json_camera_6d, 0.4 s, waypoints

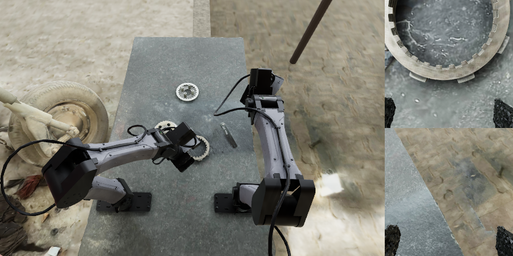R 257 -101 778, 39 -17 90, 83 49 -27, 84. L -42 114 852, 22 28 93, 63 69 -36, 84. Camera 842, 0 -47 -88
{"right": {"position": [0.257, -0.101, 0.778], "rotation": [0.400, -0.853, -0.335, 0.828, 0.493, -0.266], "gripper": 0.084}, "left": {"position": [-0.042, 0.114, 0.852], "rotation": [0.745, -0.666, 0.026, 0.629, 0.689, -0.360], "gripper": 0.084}}

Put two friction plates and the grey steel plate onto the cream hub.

{"right": {"position": [0.257, -0.101, 0.778], "rotation": [0.400, -0.853, -0.336, 0.829, 0.493, -0.265], "gripper": 0.084}, "left": {"position": [-0.028, 0.109, 0.873], "rotation": [0.775, -0.623, 0.105, 0.613, 0.700, -0.367], "gripper": 0.084}}
